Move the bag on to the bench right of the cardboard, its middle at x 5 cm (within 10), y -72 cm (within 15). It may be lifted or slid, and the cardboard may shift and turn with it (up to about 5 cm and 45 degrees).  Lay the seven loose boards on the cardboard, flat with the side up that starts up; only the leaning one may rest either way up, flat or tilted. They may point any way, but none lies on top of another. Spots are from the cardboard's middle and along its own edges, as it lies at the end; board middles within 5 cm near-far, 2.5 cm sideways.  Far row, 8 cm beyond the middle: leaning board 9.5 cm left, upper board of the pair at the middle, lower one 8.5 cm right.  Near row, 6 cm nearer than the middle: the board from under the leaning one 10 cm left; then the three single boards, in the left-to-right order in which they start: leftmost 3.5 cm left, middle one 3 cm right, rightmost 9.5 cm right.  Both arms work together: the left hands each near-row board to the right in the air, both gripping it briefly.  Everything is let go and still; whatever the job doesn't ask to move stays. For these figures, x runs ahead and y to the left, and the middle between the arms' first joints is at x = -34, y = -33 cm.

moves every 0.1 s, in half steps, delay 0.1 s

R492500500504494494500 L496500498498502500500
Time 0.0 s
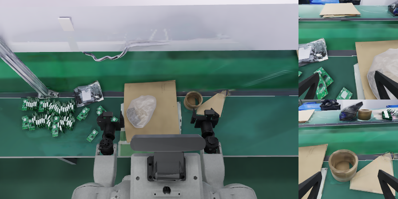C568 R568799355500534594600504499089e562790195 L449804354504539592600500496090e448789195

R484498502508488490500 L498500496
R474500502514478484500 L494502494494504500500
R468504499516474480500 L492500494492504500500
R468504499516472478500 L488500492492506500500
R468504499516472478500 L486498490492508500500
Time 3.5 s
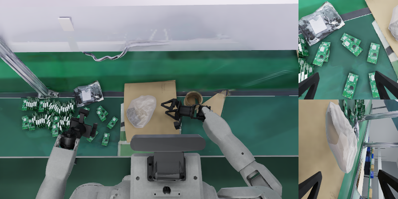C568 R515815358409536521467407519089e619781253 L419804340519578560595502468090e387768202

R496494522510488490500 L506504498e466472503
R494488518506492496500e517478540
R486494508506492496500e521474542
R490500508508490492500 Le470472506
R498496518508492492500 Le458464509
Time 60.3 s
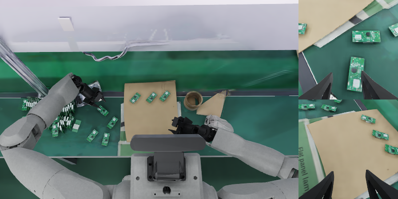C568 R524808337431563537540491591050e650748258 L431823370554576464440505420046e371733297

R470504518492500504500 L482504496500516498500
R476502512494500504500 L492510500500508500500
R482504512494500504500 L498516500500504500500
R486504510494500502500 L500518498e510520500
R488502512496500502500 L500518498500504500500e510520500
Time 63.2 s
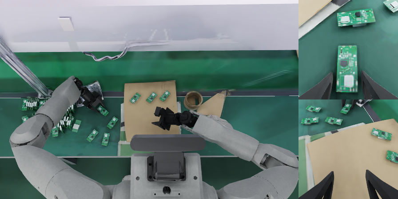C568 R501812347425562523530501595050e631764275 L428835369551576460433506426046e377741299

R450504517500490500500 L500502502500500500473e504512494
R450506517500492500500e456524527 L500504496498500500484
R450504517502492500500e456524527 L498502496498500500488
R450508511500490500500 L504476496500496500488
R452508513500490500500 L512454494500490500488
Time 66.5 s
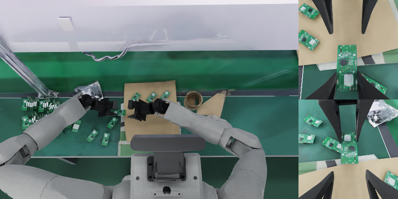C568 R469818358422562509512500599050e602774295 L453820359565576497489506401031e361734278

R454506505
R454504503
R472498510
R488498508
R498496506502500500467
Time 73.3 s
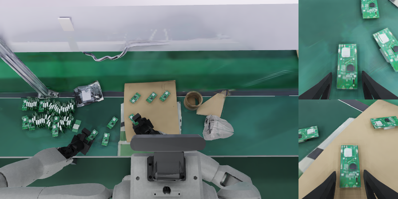C568 R478832349452562561578499562045e595793254 L414836327535576555580506440048e347710246

R502480496500496500500 L502502500500500500471
R506460492502494500500 L502502500500500500471
R504450488502482500506 L502502500500500500483
R504454488500470500506 L500500500500500500488
R506466496500466498500 L508478502500506500488
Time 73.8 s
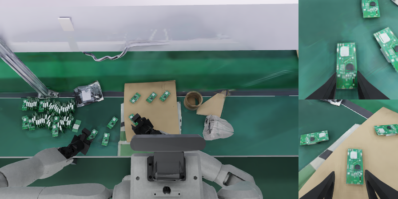C568 R476825344443562554569501572050e599790258 L414836327535576555580506440032e347710245

R508470506502468496500 L516456504500512500488
R502476506502468498500e547458573 L526444512500522500490
R498480500502466498500e541456573 L538440525502528500490
R498480504504466500500 L547454533504532500490
R502480510504466498500 L558470527502536498490
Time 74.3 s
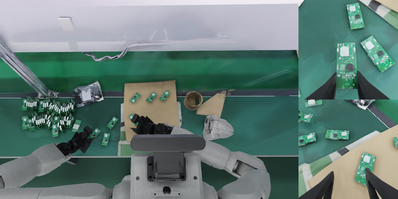C568 R475820341429562534544502590050e609782272 L420827329545576547567506426032e347708246

R500484510504466498500 L562482525502538498490
R498486508502468498500 L564486527502538500490
R498484510502468500500 L562486531502538500490
R496486508502466500500 L559486533502538500490
R492488508504468498500 L561484533502536500490
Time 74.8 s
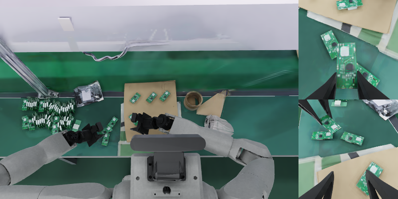C568 R473816339422561510514502599050e612774285 L436824332559576528537505407032e349714252

R488490510504472498500 L558484531502532498490
R490492508502482500500 L542488523500522498490
R482498508502492500500 L530492518502518500490
R480504504 L528492516502518500490
R480510498500496500500 L526490516500518500490
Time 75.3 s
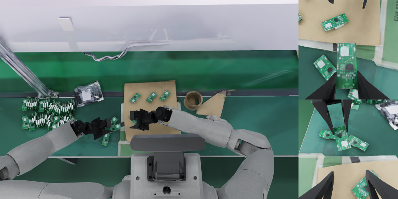C568 R470815341421562500501500600050e611770293 L445822336563576515517505402032e351722259

R482508496 L526490518500514500490e510526514
R488506502 L520490514502510500490e508522508
R494504502 L516500506500508500490
L514510488496510500490
L514502500498510500490
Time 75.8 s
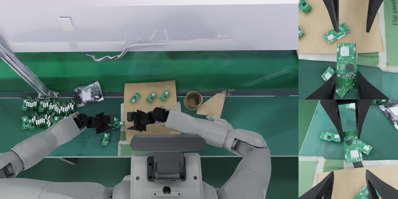C568 R468816340421561498499501600050e608771294 L450820339565576509507506400032e353726262

L516496508500510500490
L512496508502506500490
L506494508
L502494504
L500496502
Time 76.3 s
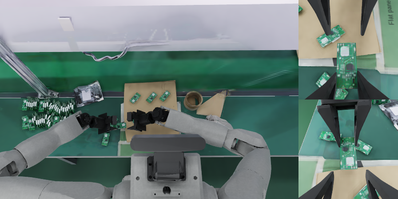C568 R468817340421562499499501600050e608771294 L452821339565576506503505400031e354728264

L500496504
L498496504
L500496504
L500496502
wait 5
R488506500500496502500
R474514500502490504500
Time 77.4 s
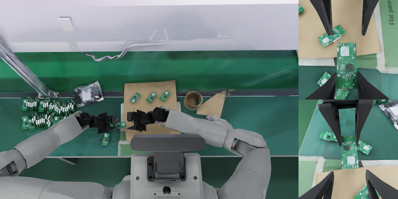C568 R467817340421561498498501600050e607771295 L452821340565576506503506400031e354727264

R464516499502492502500
R462510501
R474502502
R488500500
R498498502500500502467
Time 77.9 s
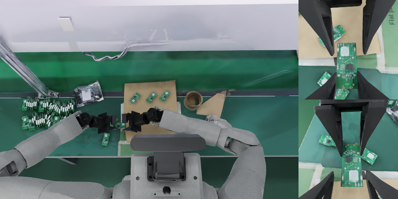C568 R460820339420560495494500600050e602773296 L452821340565576506503506400031e354727264

R504500504500502500467
R504500504500500500480
R504500500500500500487
R504500500500500500487
R502500500500500500487
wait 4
L500500500498500500518
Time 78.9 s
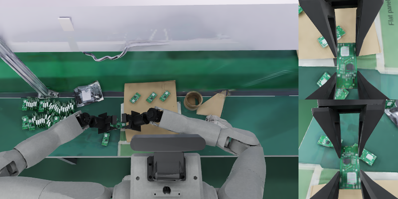C568 R460820340420560496495499600031e602773296 L453820339565576506502506400031e354727264

L500500500498500500518
L500500500500500500514
hold
R496498500
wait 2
L486486496500496500500
L472472494500492500500
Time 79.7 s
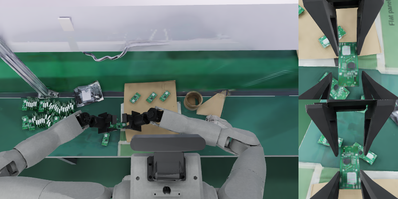C568 R461820340420560496494500600031e603773296 L452820340565576506503506400048e353726262

R510502502500508500490 L462476489500476500500
R520502506500516500490 L468486481500464500500
R534504505498528500490 L479504468498462502500
R544508501496534500490 L483512460496462502500
R548512495496536500490 L487512464496462500500
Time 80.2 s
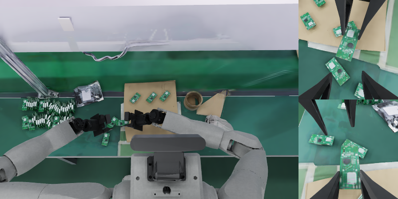C568 R466820344421560512513498599031e606775290 L444816338560576527532508406048e350718255

R546514493494536500490 L487510468496462500500
R544510495496536500490 L484512470498462500500
R544508497496536500490e513530422 L487512468498462500500
R544508497496536502490e507530420 L489512466498462500500
R544510497496538502490 L491510468498462500500
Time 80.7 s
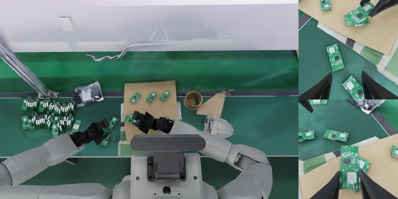C568 R478820348429561537545498589031e611780274 L441818333547575546563508422048e348714250

R544516489494536500490 L490510470498462500500
R542516491494534500490 L490508470498462498500
R544516499496534502490 L490508470498460498500
R546520501498536502490 L490508470498460498500
R538526497498528502490 L492510470498462498500
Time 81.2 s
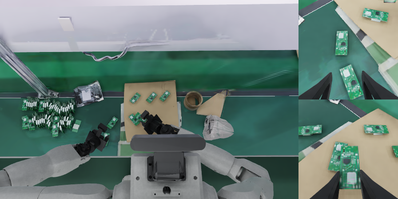C568 R492824350446562557571498570031e611785259 L436820327527575560586508450048e348715248

R526526492496520502490 L494510470498462498500
R510514494498510502490 L498516470498464498500
L500520472498468498500
R496498500 L502518480498478498500
R498498502 L506516488500490498500
